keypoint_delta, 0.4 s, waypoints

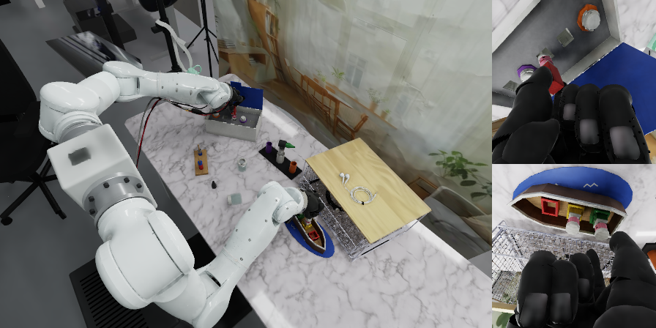R 202 848 450, -14 88 46, -99 -13 -7, 26, tips 1 -125 193, 18 -151 189, 11 -119 114, 15 -111 103, 21 -115 96. L -59 828 942, 0 100 -1, 26 1 96, 16, tips -22 142 198, -17 157 198, -11 118 119, -7 114 105, 2 117 92. Camera 964, 0 80 60, 100 0 0

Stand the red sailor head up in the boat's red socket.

R505492509462480531457462524t501500500i500501500r500500500 L489464471532496485539499517t500500500l500500500
